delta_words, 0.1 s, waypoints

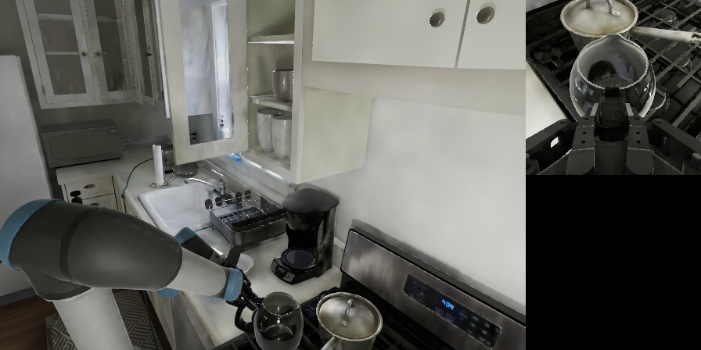R -31 705 791, 70 70 -10, -14 0 -99, 26. Camera 882, 0 35 94, 100 0 0

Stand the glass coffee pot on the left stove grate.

R down 7 near 1 tipaway 0 close 26
